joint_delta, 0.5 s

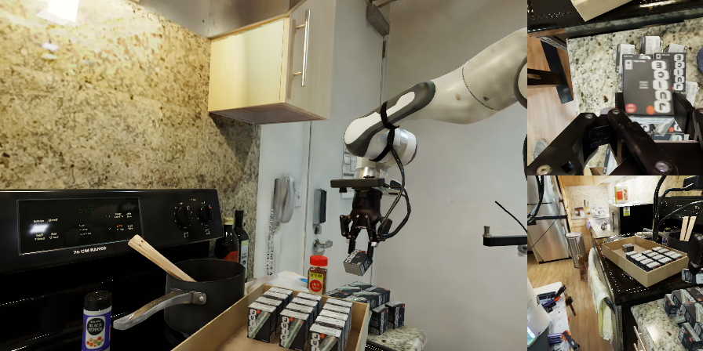R joints -17 15 -26 -99 21 99 62, 481 -321 140, 2 32 -95, 95 -31 -9, 48. Camera 330 532 325, 46 -89 0, -89 -46 5

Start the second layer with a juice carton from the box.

R369629495615605416373488
